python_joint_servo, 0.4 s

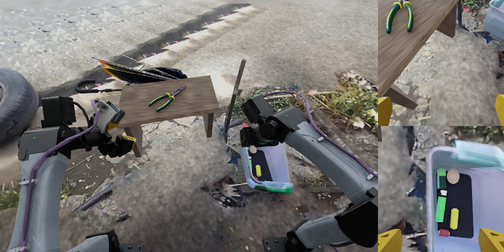R joints 29 85 84 -67 19 25, 315 -201 225, 46 -13 -88, -3 -99 12, 60. L joints 9 68 81 -64 44 41, 284 240 329, 56 -61 -56, -74 -67 -1, 84. Camera -99 51 817, 63 -2 -77, -4 -100 0
right.servo_j([0.503, 1.489, 1.469, -1.177, 0.339, 0.442])
right.gripper.move(0.060)
left.servo_j([0.161, 1.189, 1.414, -1.114, 0.760, 0.718])
left.gripper.move(0.084)

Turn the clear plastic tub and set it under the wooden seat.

left.servo_j([0.177, 1.170, 1.416, -1.151, 0.810, 0.736])
left.gripper.move(0.085)
